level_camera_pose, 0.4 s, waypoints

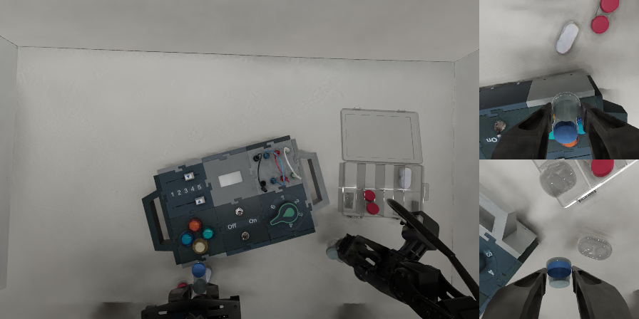R 227 510 -168, -15 99 4, 80 14 -59, 26. L -67 476 -229, -2 100 0, -100 -2 -6, 26. Camera 631, 2 100 3, 100 -2 0
R557628208485599504580514441026 L483619193498600500400498494026

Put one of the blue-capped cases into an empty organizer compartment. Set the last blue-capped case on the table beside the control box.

R588625236499597525598506480014 L520638183500600501402500518013
